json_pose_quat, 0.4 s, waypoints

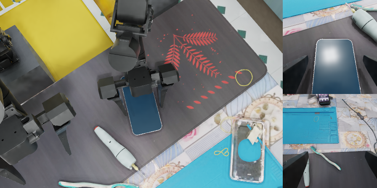R 355 -226 262, 73 0 -68, 1 -100 1, 86. L 323 -1 40, 70 -25 -67, -34 -94 0, 85. Camera 480 -109 875, -22 14 -97, 55 84 0
{"right": {"position": [0.355, -0.226, 0.262], "rotation": [0.001, 0.916, 0.005, 0.400], "gripper": 0.086}, "left": {"position": [0.323, -0.001, 0.040], "rotation": [0.071, 0.901, -0.156, 0.398], "gripper": 0.085}}

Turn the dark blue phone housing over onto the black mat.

{"left": {"position": [0.387, 0.093, 0.147], "rotation": [0.041, 0.906, -0.082, 0.413], "gripper": 0.086}}
